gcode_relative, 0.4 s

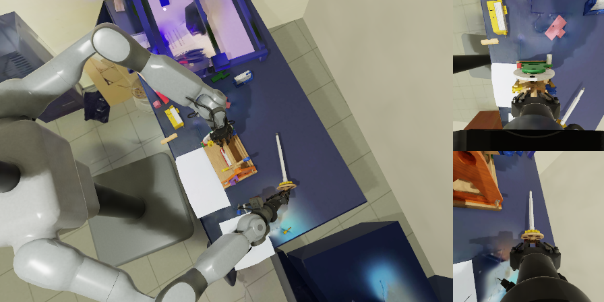R 757 -256 78, 69 27 -67, 71 -12 69, 19. L 576 7 132, 3 -25 -97, 99 11 1, 21. Camera 461 -308 1344, 9 23 -97, 93 -36 0

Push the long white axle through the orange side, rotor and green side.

T1 G91 G1 X-16.2 Y-55.9 Z6.7 A2.5 B0.4 C2.7 S0.0
T2 G91 G1 X0.0 Y0.0 Z0.0 A0.0 B0.0 C0.0 S0.0
